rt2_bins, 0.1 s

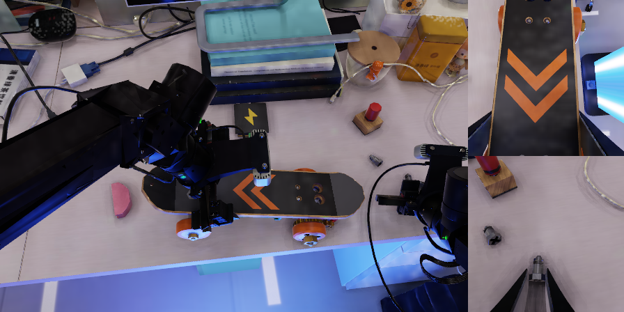R 316 -330 12, 73 -13 -67, -17 -98 1, 16. L 305 -3 92, -4 -49 -87, -100 7 0, 80. Camera 77 17 605, 49 -5 -87, -11 -99 0

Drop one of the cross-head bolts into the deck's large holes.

0 128 128 128 128 128 128 255 127 129 126 123 128 130 142
